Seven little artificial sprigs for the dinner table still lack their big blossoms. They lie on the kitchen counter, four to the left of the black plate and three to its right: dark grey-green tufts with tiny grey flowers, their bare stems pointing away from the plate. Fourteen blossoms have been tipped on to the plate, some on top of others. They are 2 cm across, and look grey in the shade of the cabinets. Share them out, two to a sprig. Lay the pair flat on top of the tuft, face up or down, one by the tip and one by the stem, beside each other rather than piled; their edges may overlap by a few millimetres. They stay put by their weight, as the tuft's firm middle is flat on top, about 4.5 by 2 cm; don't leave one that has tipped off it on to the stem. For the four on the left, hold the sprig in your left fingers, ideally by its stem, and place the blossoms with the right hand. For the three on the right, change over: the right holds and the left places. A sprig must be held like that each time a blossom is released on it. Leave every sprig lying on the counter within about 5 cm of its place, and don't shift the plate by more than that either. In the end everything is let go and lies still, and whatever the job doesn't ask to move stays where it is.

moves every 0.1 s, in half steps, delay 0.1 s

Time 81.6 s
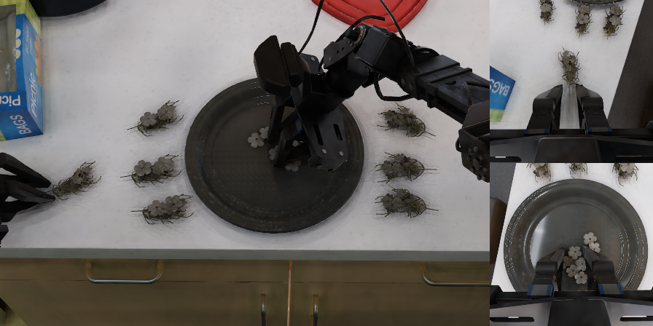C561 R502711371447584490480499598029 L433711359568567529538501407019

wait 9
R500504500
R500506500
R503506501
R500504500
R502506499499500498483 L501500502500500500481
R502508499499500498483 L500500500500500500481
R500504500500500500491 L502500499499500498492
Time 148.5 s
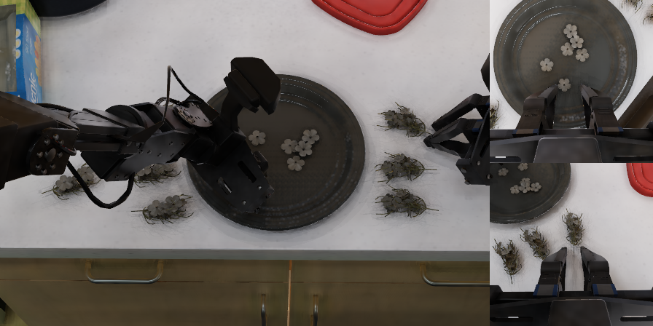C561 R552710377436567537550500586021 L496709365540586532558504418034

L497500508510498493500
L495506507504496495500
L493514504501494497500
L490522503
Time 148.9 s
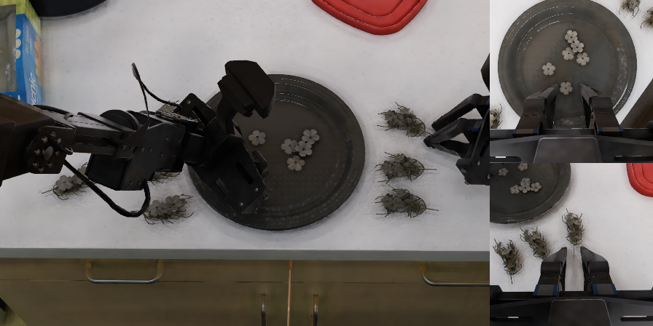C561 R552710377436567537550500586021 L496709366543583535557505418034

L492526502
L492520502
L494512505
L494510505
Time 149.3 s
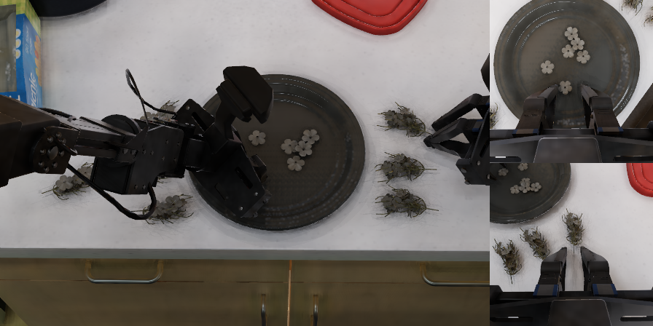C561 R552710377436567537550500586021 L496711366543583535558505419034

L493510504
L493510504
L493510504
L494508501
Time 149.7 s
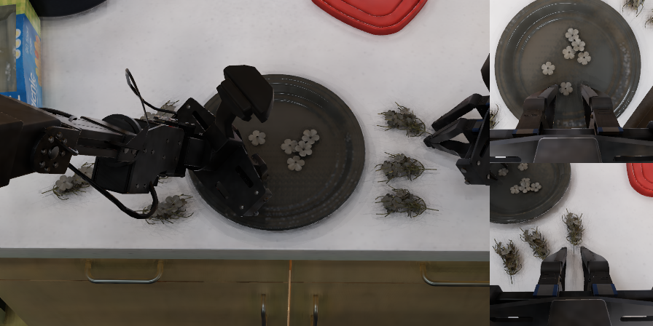C561 R552710377436567537550500586021 L496711366543583536558505419034

L493510499
L490508498
R499500503500500500480 L490508498498498501478
R500500500500500500480 L493508499498498501478
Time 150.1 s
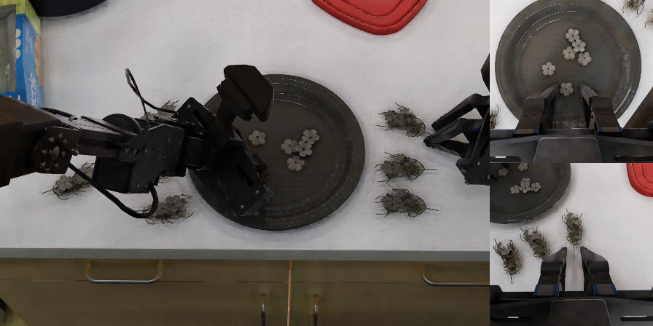C561 R552710377436567537550500586008 L496711367543583536558505419026

R501500502500500500492 L493512495498500501487
L497510495498500501495
L500510491498502501494
L499508494498500501494
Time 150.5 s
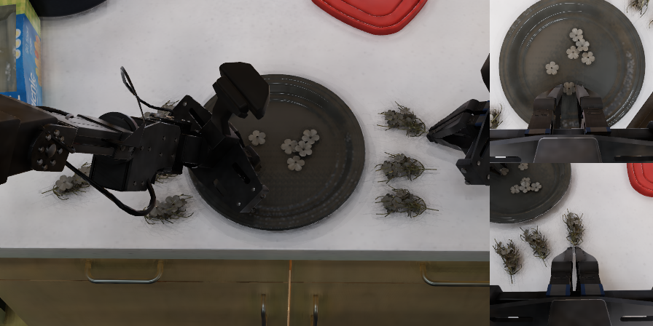C561 R552710377436567537550500587003 L495711367543583537559505419018

L507484505502500499504
L511456521508500498500
L514452522509500495500
L541440526509504491500
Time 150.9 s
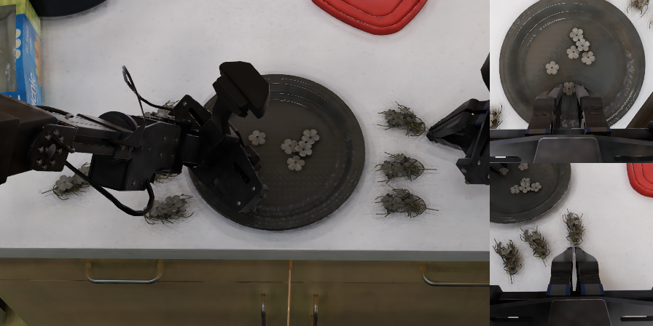C561 R552710377436567537550500587003 L495710368543583537559506419018

L564432527509506486500
L587436529506508486500
L600442527504510487500
L579454522504510491500
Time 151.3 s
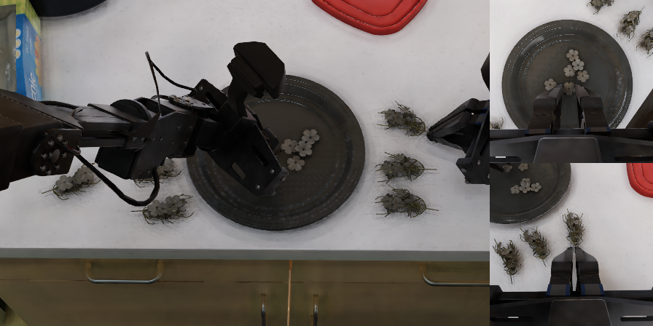C561 R552710377436567537550500587003 L506703371549579536559501419018

L573470518501510493500
L577480518499508494500
L563484517500508496500
L573480514501508497500
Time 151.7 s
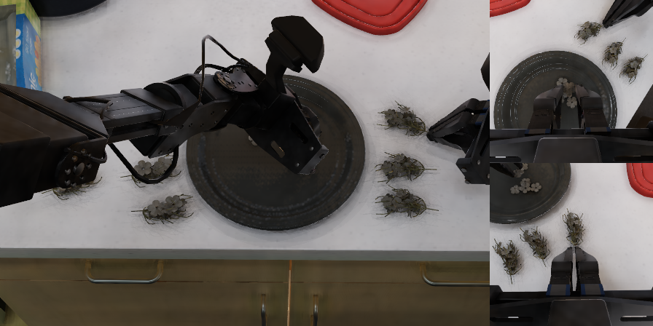C561 R552710377436567537550500587003 L517701374553578533556497417018

L582478518502506499500
L570480517504506498500
L575480515506506499500
L579480522
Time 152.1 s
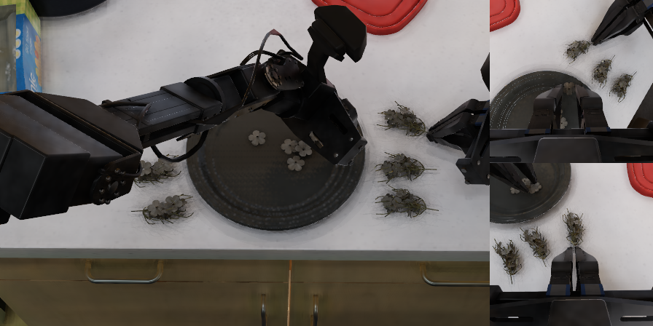C561 R552710377436567537550500587003 L528700375553579531555495417018

L569478520506500499500
L577476518510500502500
L578480520510498502500
L574480520512500501500
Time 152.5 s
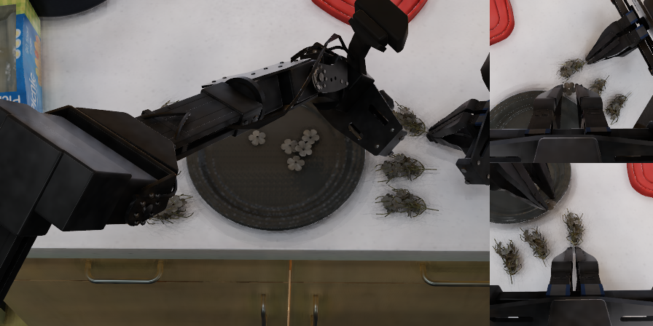C561 R552710377436567537550500587003 L538700378551579533558496419018

L563486517511502499500
L554488517511500499500
L544490515510500497500
L540488511510500497500
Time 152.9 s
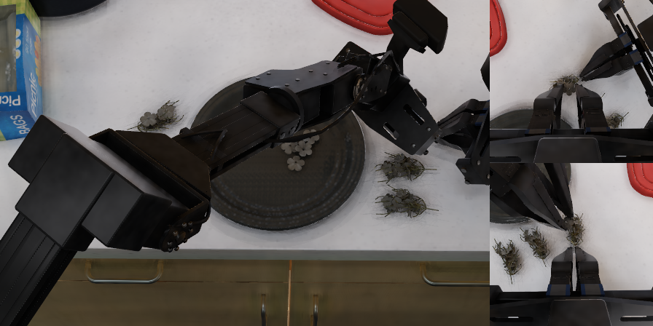C561 R552710377436567537550500587003 L546702380550579536559500419018

L529488508507500496500
L520490503
L514488502
L513488502503502496500
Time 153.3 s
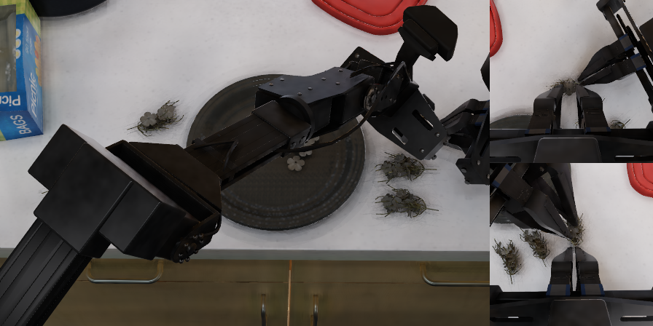C561 R552710377436567537550500587003 L547705380549579537559500419018

L512492501
L512492501
L512486505
L512484505
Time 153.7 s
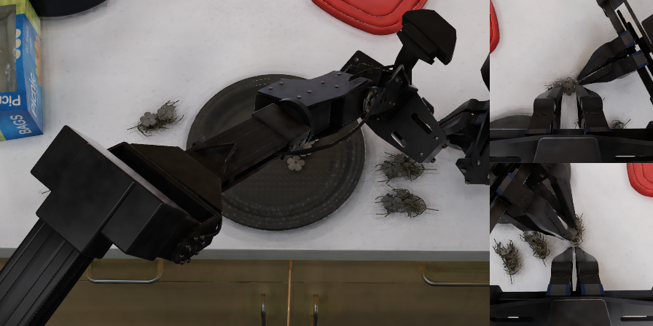C561 R552710377436567537550500587003 L547706379550579536559500419018

L513486502
L511484503
L513484502
L511486503
L511486503
L510486502
L505490502
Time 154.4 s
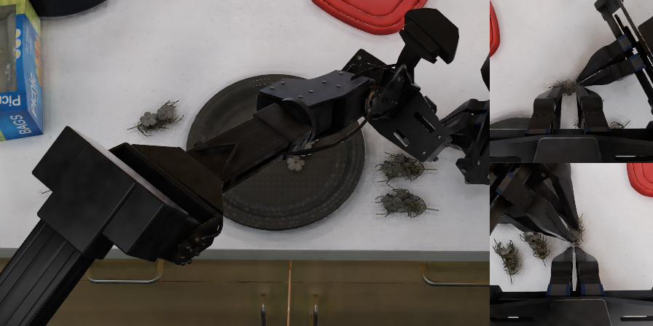C561 R552710377436567537550500587003 L549705379551578536558500419018

L502494504
L499494503
L499494503
L499496503
L498496501
L501494502
L498496501
L501494502
L499494503
L499496503
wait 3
L497494504
L495488507
L493492508
L490496512
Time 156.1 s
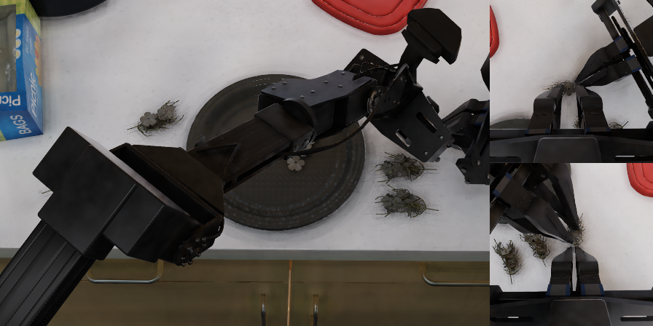C561 R552710377436567537550500587003 L549704379551578536558500418018

L489500510
L491498509
L494500505
L497500504
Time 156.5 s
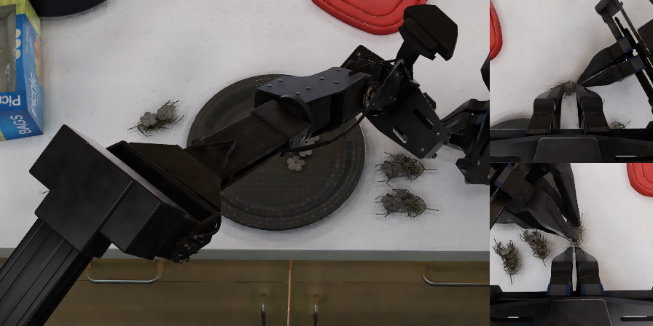C561 R552710377436567537550500587003 L548704380551578537558500418018

L496502502
L495502503
L497500504
L497502504
L498500501
L498502501
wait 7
L500502500501500502514
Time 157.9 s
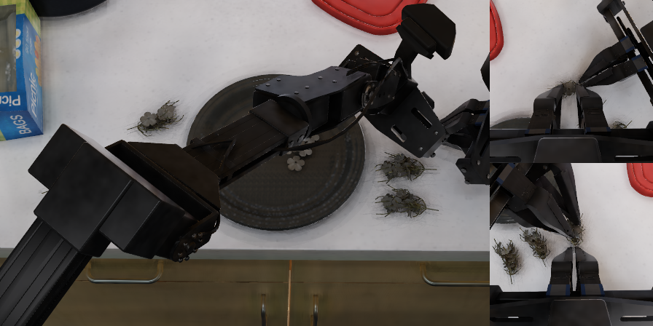C561 R552710377436567537550500587003 L548704381551578537558500419018

L500500500501500502511
L502500499500500500507
hold
hold
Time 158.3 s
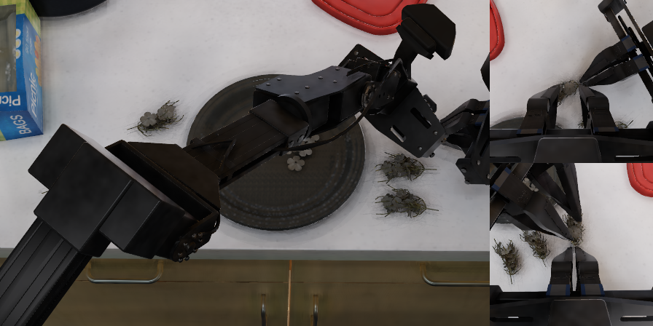C561 R552710377436567537550500587003 L547704381551578537558501419029

hold
L505478506504500498500
L512454514506500495500
L481460508501492502500
L448472500495484507500
L449486497496486509500
L439500496494484510500
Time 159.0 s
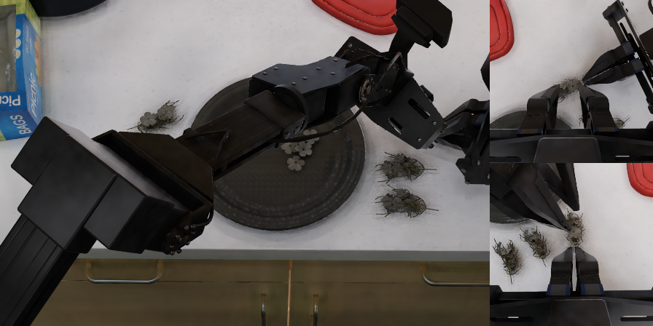C561 R552710377436567537550500587003 L543700381546579539563501423029

L427508493493480513500
L418512491492478515500
L417514492494476514500
L414518491496478513500
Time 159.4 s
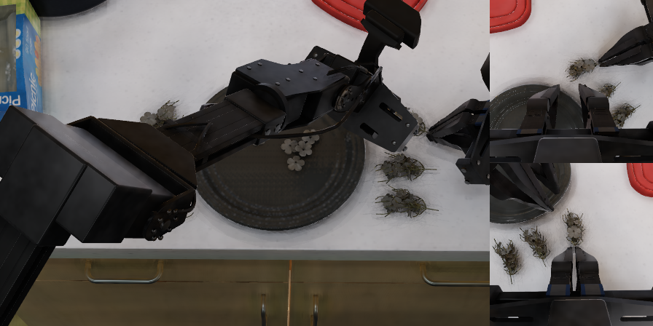C561 R552710377436567537550500587003 L531703379535585541574502433029

L420518490498480513500
L437512492498486510500
L451512492497490508500
L458512493497492506500
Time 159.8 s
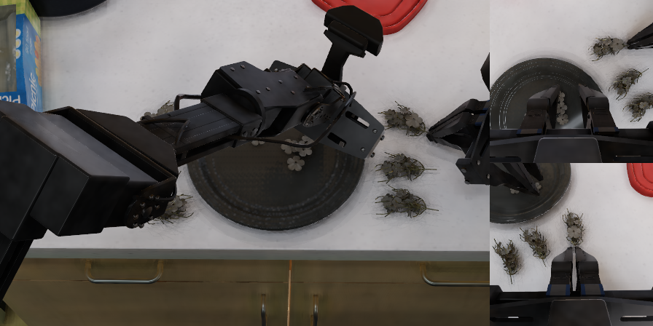C561 R552710377436567537550500587003 L520706378525587542580505441029

L462514493498492505500
L465514493498492505500
L470508498497494504500
L479506495
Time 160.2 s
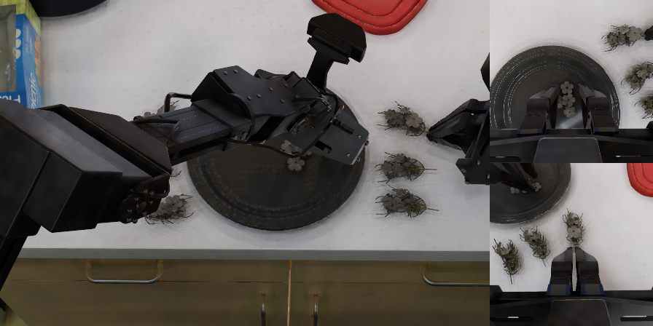C561 R552710377436567537550500587003 L515708377522588542583507444029

L483510498
L489512497
L491518496
L491522496
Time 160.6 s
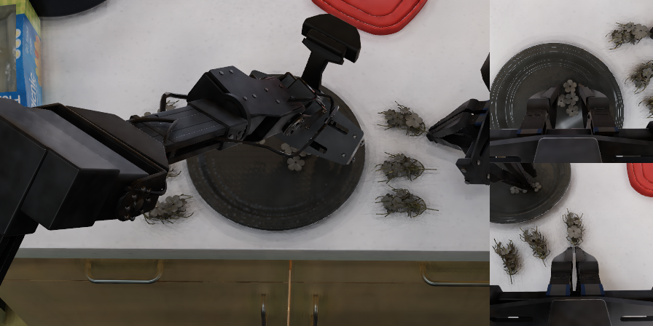C561 R552710377436567537550500587003 L514709378522588543583507444029

L488524495
L487524493
L487524493
L489524492
L487524493
L487524493
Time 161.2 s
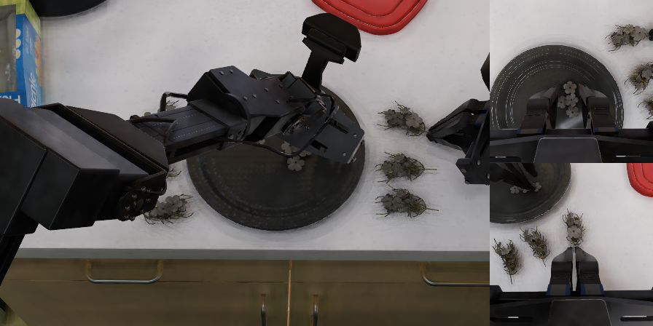C561 R552710377436567537550500587003 L514709378522588543583507444029

L490518494
L495510496
L497508495
L500504496
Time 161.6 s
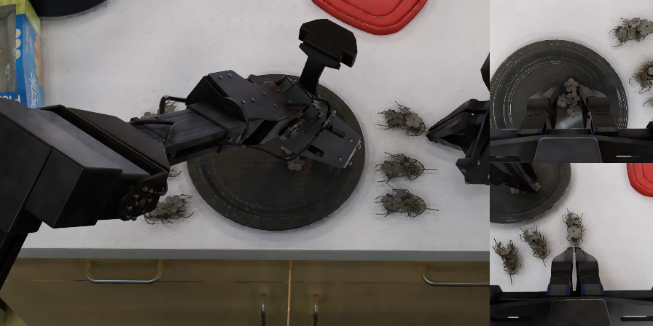C561 R552710377436567537550500587003 L513711378521588542583507445029

L501502497
hold
hold
L500504496
hold
hold
hold
L501502497
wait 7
L504484507504500498500
L509466513507500496500
L509468513505500497500
L508468511505500497500
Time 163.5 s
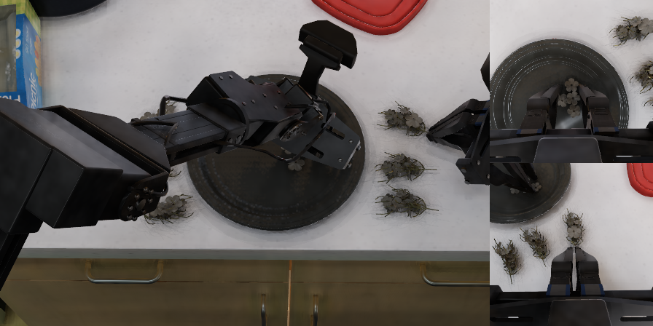C561 R552710377436567537550500587003 L513711378521588543583507445029

L508472507502500499505
L510476502500500500505
L509476504
L511474508
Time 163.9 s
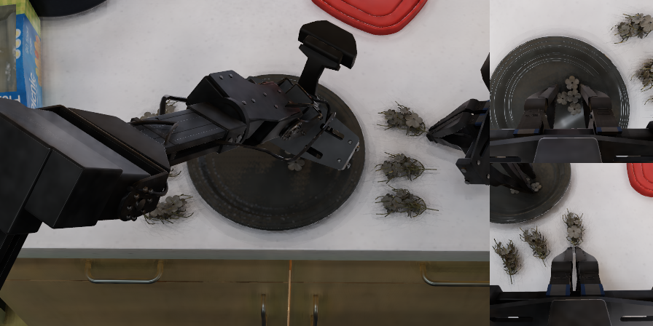C561 R552710377436567537550500587003 L512711377519589541583507445033

L514474509
L512474510
L514474509
L515474510
L512476510
L510478511
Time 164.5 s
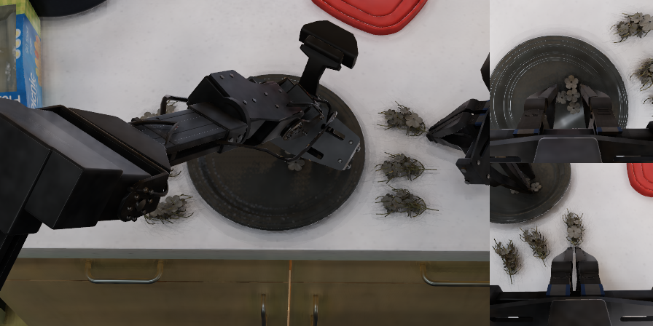C561 R552710377436567537550500587003 L513710377519589541583507445033

L506484508
L504490507
L503494505
L502496504
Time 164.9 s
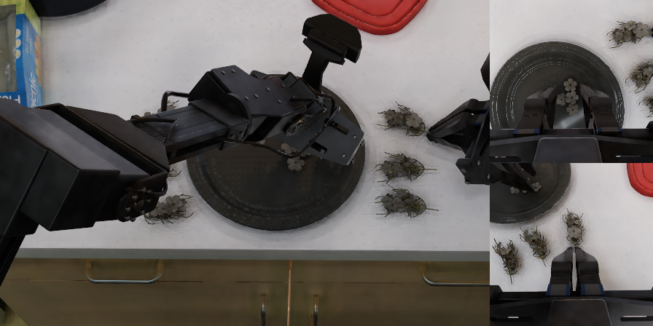C561 R552710377436567537550500587003 L514708378520588542583507445033

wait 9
L502506499
L499512498
L499518498
L498524496
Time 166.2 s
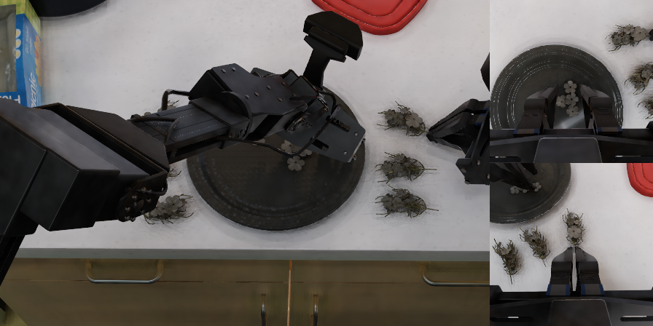C561 R552710377436567537550500587003 L515708379521588543583507445033

L495530494
L493534490
L492536489
L491534487495498503500
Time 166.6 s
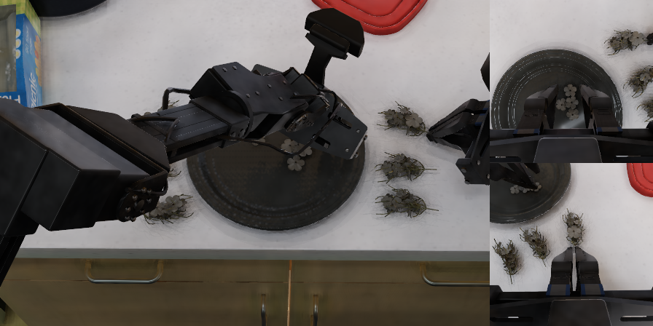C561 R552710377436567537550500587003 L515707379522587545583507445033

L489534488495498503500
L491532487495498503500
L491532487495498503500
L494526488
L494518492
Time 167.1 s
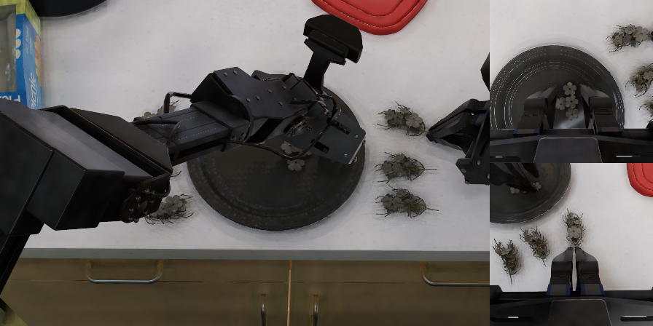C561 R552710377436567537550500587003 L515710378521588543583507445033

L495510496
L496506497
L499504498
hold
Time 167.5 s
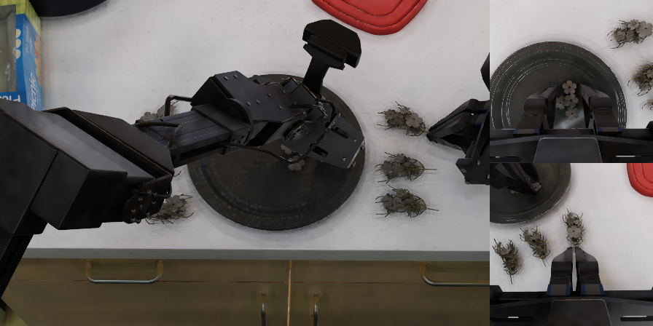C561 R552710377436567537550500587003 L514711378521588543583507445033

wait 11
L499500498500502500479
L499502498498502501479
L500502496498500501487
L503502494498500501494
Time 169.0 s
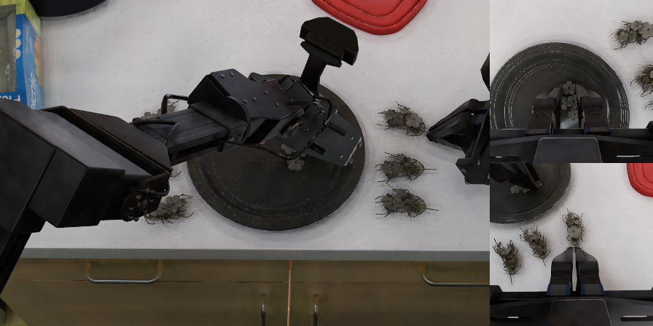C561 R552710377436567537550500587003 L514711379521588543583507445018

L503502494500500500494
L504500495500500500494
L510474506504500498504
L519442519508500494500
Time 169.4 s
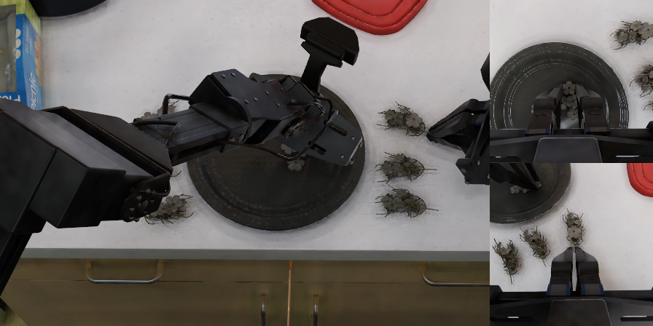C561 R552710377436567537550500587003 L514711379521588543583507445018

L547430525511508490500
L570422531511514487500
L574420538513512486500
L579430538510514485500
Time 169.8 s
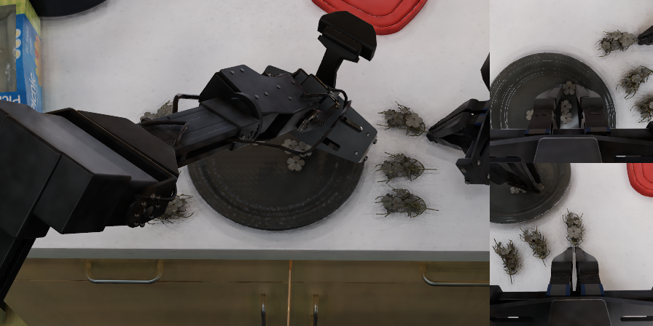C561 R552710377436567537550500587003 L522705379526586543580506440018

L580448533509518486500
L577462530507518487500
L557470522505512488500
L549478520506508490500
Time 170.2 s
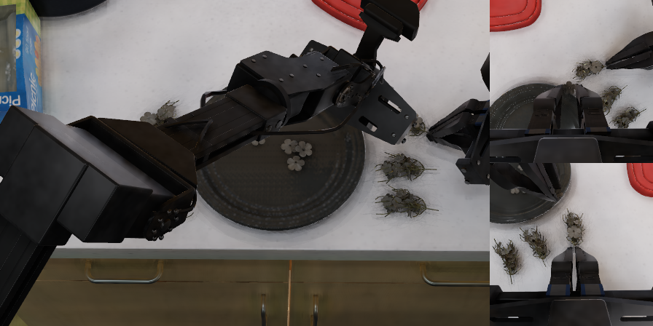C561 R552710377436567537550500587003 L535701382536584541573503431018

L543480522506508490500
L538482521507508492500
L533482521507506492500
L524478519505504493500
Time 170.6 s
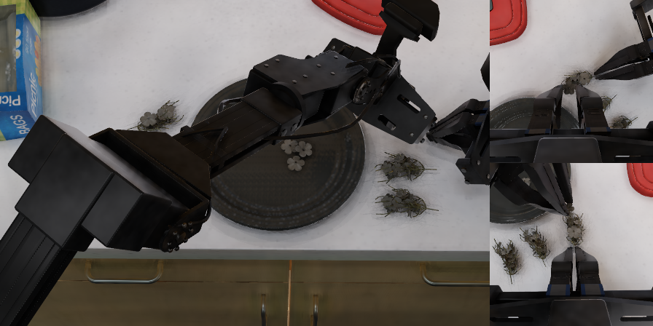C561 R552710377436567537550500587003 L541702383540582540570501428018

L510484515504502495500
L501488515
L498490514
L498492514504500498500
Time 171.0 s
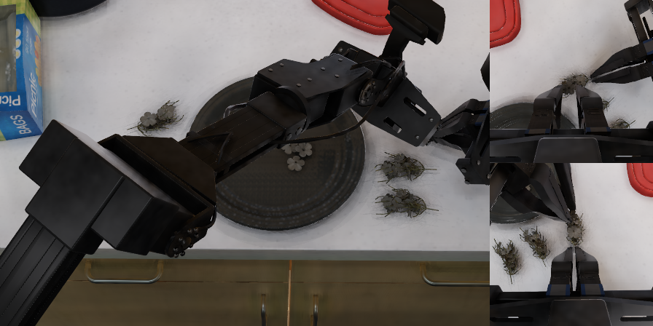C561 R552710377436567537550500587003 L542703382542582540569500427018

L497496511
L495496512
L498486514
L499482516
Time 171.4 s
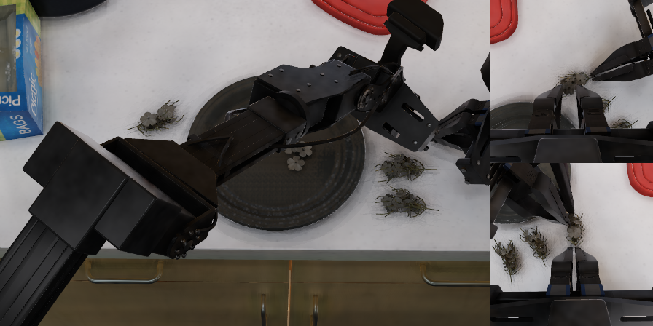C561 R552710377436567537550500587003 L542705382542582539569500427018

L499480516
L498482514
L499480516
L499478516
L499484512
L501484511
L500484509
L499484512
L502484508
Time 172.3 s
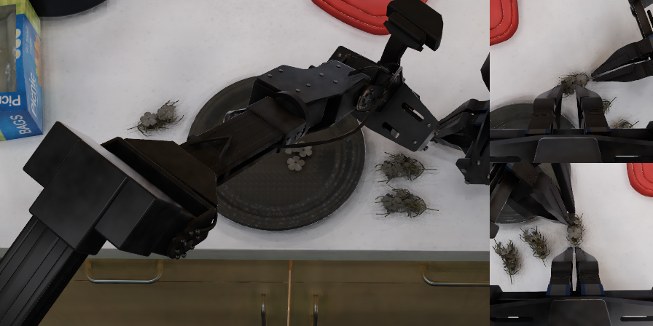C561 R552710377436567537550500587003 L542705382542582540568500427018

L502486508
L503488505
L500490504
L499492503
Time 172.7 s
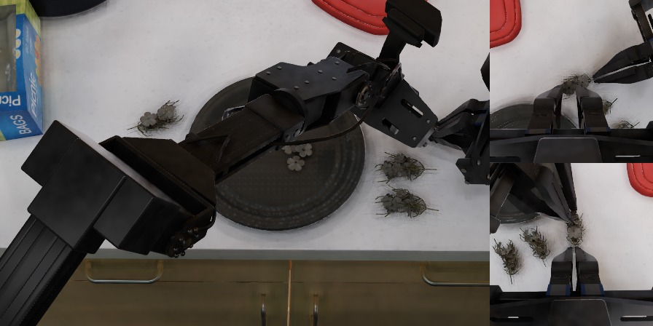C561 R552710377436567537550500587003 L542704383542581540569501427018

hold
L501502497
L499504498
L499504498
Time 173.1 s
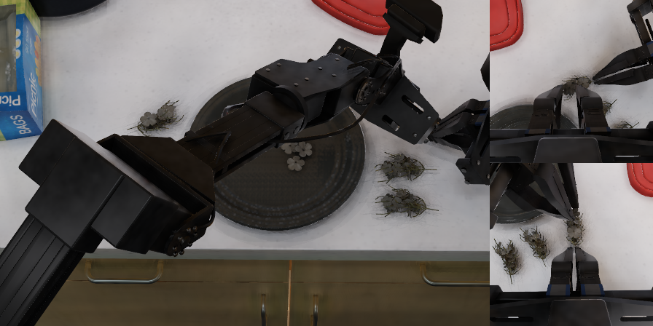C561 R552710377436567537550500587003 L542703384542581541569501427018

L499504498
L501504497
L501504497
hold
L500504496
L501504497
L501502497498500501514
L499504498498500501511
L500502500500500500507
hold
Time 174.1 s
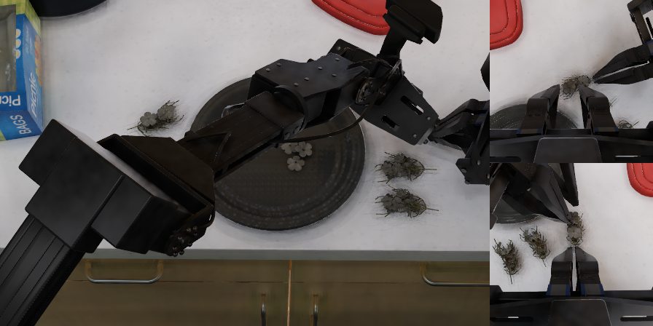C561 R552710377436567537550500587003 L542703383542581540569501427029

hold
hold
L505480506504500498500
L512456514506500495500
R500500500500500500518 L481458508503502501509
